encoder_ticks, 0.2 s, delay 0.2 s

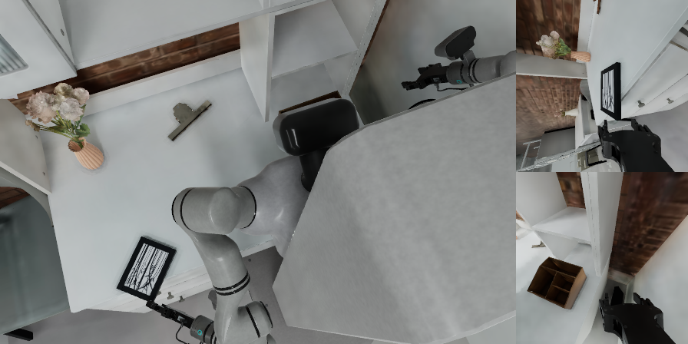R joints -15 84 -35 -109 -97 -107 144, 237 -429 219, 54 20 -82, 36 -93 1, 64. L joints 64 -116 123 33 143 -81 -109, -80 444 20, 63 67 -39, -24 -31 -92, 63. Camera -211 203 1203, 32 -12 -94, -35 -94 0
1874,3003,1647,803,948,831,3682,64,2778,727,3451,2427,3677,1132,802,63

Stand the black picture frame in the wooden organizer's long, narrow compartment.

1874,3003,1647,803,948,831,3682,64,2772,722,3464,2401,3694,1094,825,64
